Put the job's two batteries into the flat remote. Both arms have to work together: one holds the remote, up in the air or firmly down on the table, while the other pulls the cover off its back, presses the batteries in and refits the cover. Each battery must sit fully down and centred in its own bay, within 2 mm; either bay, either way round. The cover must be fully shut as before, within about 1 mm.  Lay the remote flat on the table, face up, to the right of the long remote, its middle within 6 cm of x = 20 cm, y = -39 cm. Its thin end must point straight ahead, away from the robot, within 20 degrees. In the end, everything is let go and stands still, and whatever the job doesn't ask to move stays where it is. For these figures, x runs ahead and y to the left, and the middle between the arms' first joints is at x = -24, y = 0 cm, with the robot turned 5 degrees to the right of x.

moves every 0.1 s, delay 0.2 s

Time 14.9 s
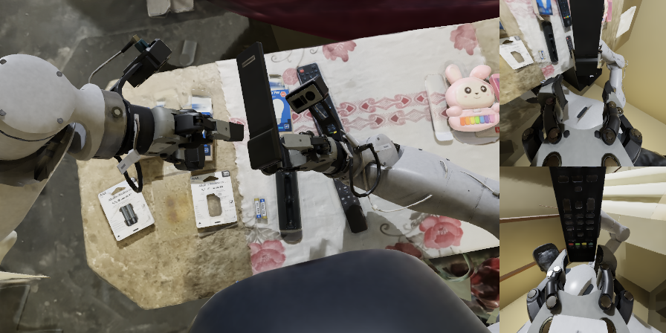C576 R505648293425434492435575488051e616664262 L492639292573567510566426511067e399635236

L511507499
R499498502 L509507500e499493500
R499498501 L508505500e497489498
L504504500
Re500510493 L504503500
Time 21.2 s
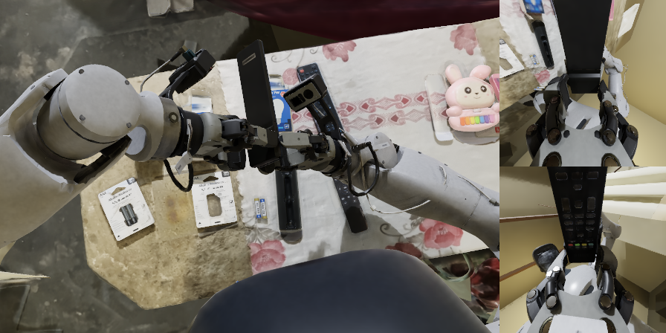C576 R504647293425434492435575488053e615669258 L503647293573567508567426510050e399620236

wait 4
L498498499
L497497499
L494495499
L493493499
L485486499e494484488
L477479498e492480484
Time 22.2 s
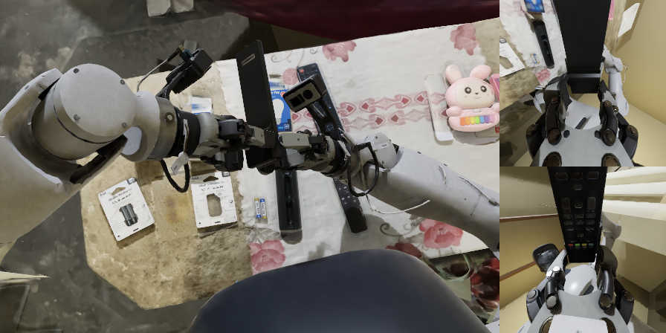C576 R504647293425434492435575488053e615669258 L501645292574567507567426510050e397618233

L469487494501500504490
L468500487502503508490
L476505487502503507490
L484514487501503508490
L488525485501505510490
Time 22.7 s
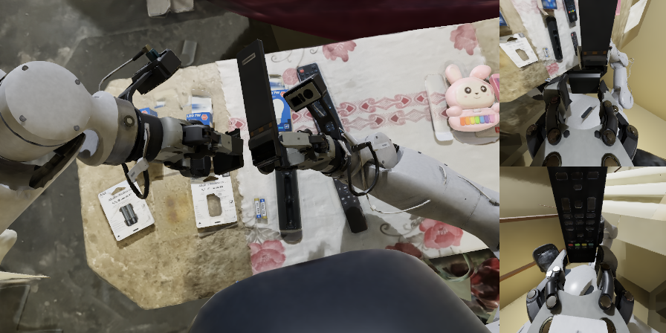C576 R504647293425434492435575488053e615669258 L489643288569572506572431507050e394613228

L489530482501506511490
L492518489501503506490
L492518489501503506490
L489524486501504509490
L489530481501506511490
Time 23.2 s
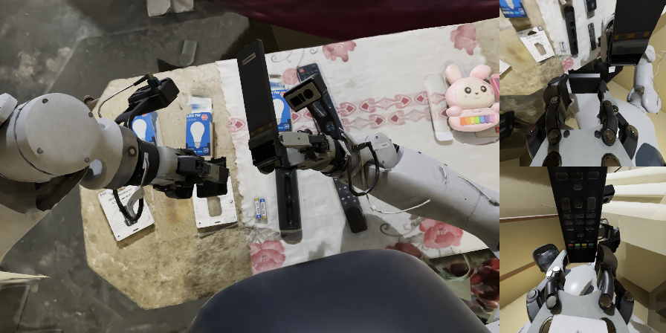C576 R504647293425434492435575488053e615669258 L483654281558582503582442500050e392613224

L493518489501503507490
L493518489501503507490
L489524486501504509490e499495495
L488530481501506511490
L492518490501503507490
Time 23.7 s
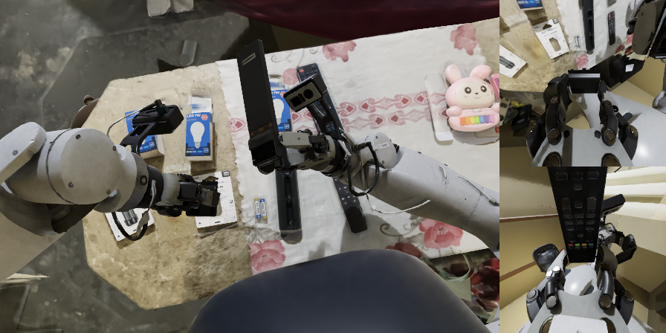C576 R504647293425434492435575488053e615669258 L478668273543590500590458491050e391612222

L493517489501503506490
L489524487501504509490
L488530482501506511490
L493518489501503507490
L494518488500503507490
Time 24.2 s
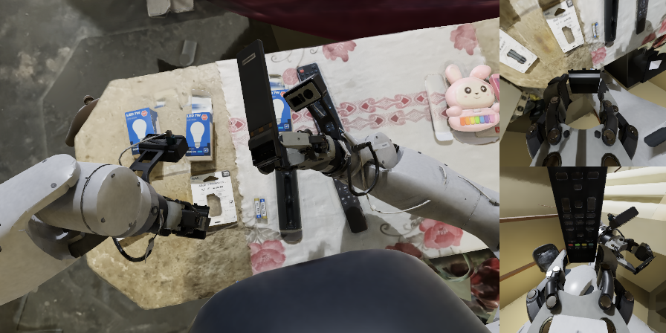C576 R504647293425434492435575488053e615669258 L473680266529596500594471483050e391612221

L490524487501505509490
L489530481501506511490
L493519488501503507490
L494520488500504506490
L491526487501504508490
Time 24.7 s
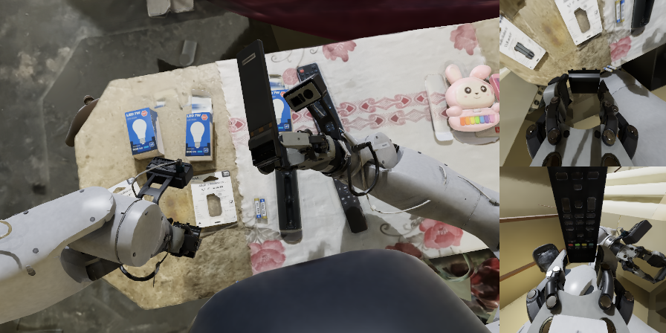C576 R504647293425434492435575488053e615669258 L468691260515599500596485476050e391612223

L490532481500505510490
L494519488500504506490
L496521492500503504490
L496530495501502504490
L496536490499502504490
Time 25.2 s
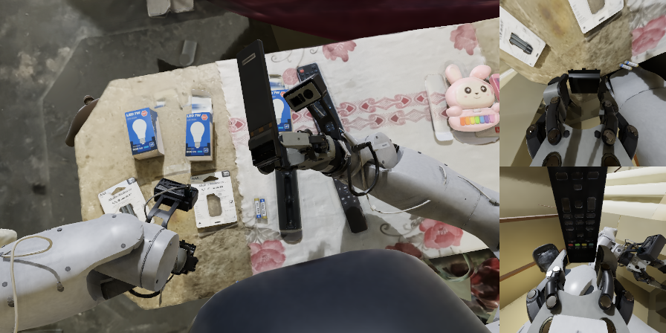C576 R504647293425434492435575488053e615669258 L464703255504600502595497470050e393615226

L498523493499501503490
L499520497
L500521501
L499522499
L499517500
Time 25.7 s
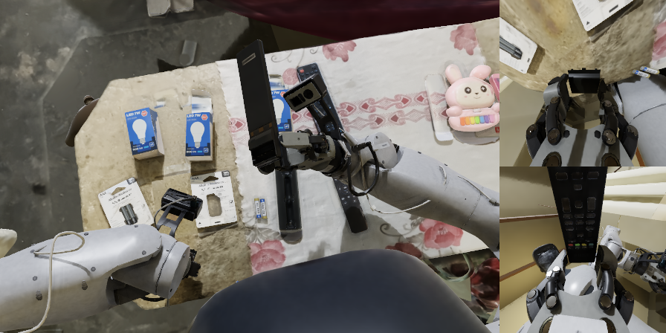C576 R504647293425434492435575488053e615669258 L463715253501600502595500468050e394619230

L499514500e504502506
L500511501e504500506
L499506501
L500505502
L500507501
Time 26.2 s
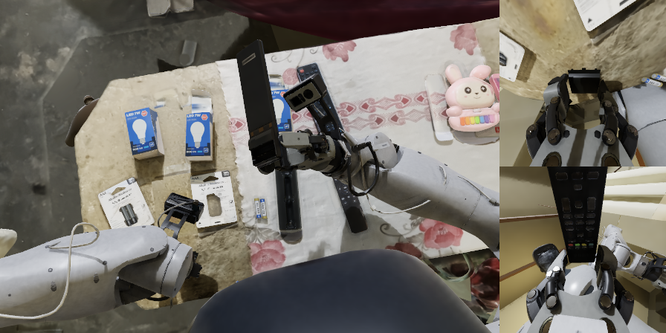C576 R504647293425434492435575488053e615669258 L463721253501600502595500469050e395621232

L500507501
L500507501
L501507501
L500504501
L500501501e503494503
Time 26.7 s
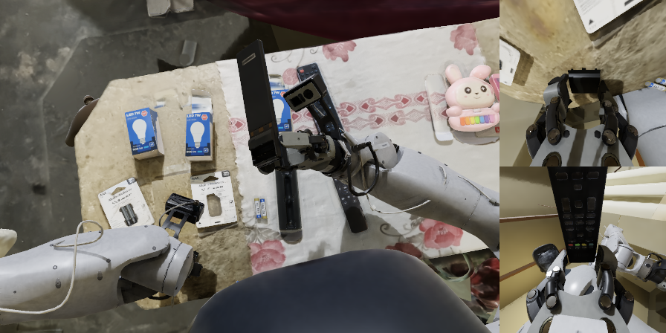C576 R504647293425434492435575488053e615669258 L463724252501600501595500469050e396622233

L500500501500500500518e502494503
L500500501500501500517
L499500501500500500515
L499500502
L500499502
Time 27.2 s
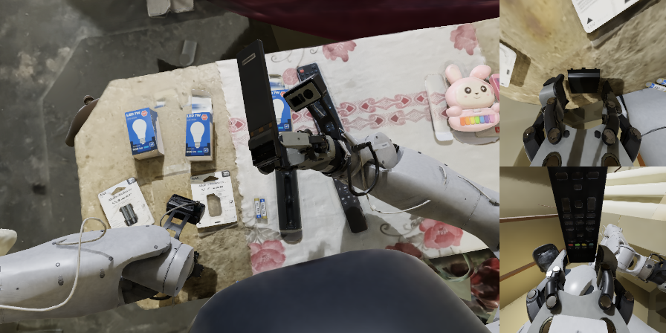C576 R504647293425434492435575488053e615669258 L463724252501600501595500468066e396621233

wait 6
L500489500
L500477500
L514477495498505501489
L527484491497508502489
L525491491497508501492
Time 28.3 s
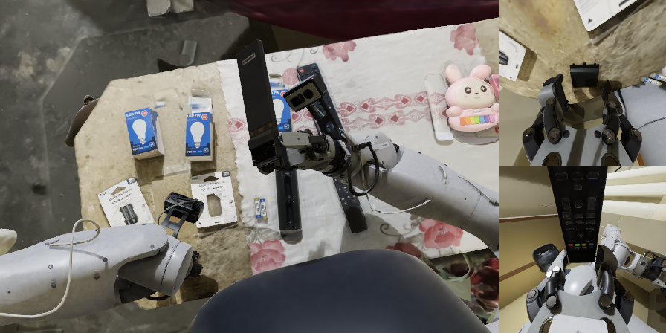C576 R504647293425434492435575488053e615669258 L464718252500600500595500467063e398619235

L526496489496508501500
L531499486495509502500
L530501487496509502500e533498531
L528501488496509502500e534496527
L525501490496508502500
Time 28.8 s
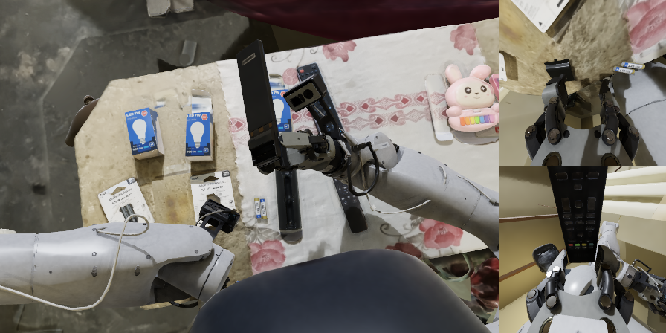C576 R504647293425434492435575488053e615669258 L480715245496600493588500453055e411618248

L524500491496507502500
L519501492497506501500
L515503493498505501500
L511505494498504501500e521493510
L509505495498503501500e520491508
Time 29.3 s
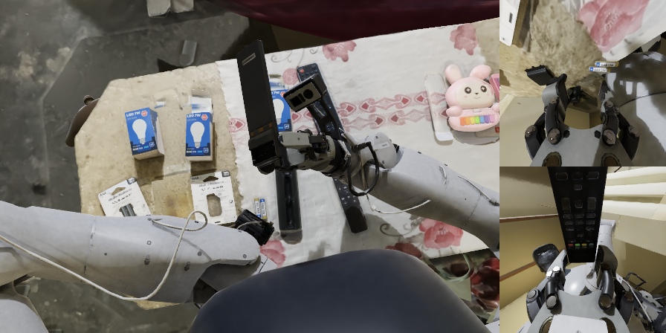C576 R504647293425434492435575488053e615669258 L490716241492599489583500444055e424617256

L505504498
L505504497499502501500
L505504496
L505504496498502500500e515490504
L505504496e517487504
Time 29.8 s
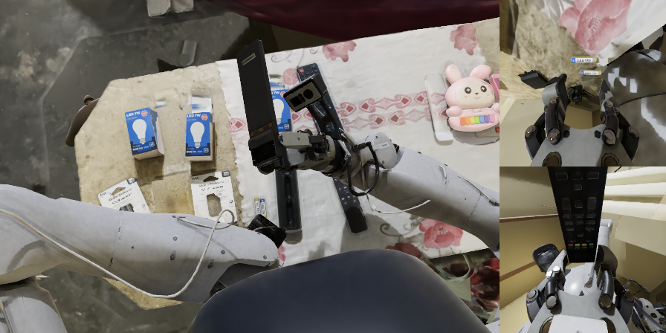C576 R504647293425434492435575488053e615669258 L493717240491599487581500441055e431615258

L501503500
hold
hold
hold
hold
